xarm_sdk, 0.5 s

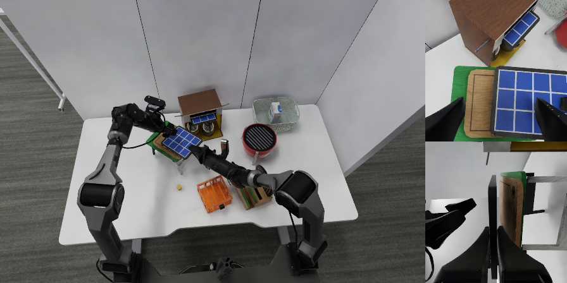R 379 66 181, 65 75 -12, -8 -9 -99, 7. L 450 166 230, 32 -41 -86, -59 -79 15, 80. Camera -97 25 1035, 51 -4 -86, -6 -100 0
right.set_servo_cartesian([379.1, 66.0, 180.8, -96.8, 0.3, -41.1])
right.set_gripper_position(59)
left.set_servo_cartesian([450.0, 166.3, 230.4, 169.9, -29.5, -31.8])
left.set_gripper_position(683)

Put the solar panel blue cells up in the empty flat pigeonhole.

right.set_servo_cartesian([374.4, 24.8, 188.6, -92.3, 1.0, -64.9])
right.set_gripper_position(0)
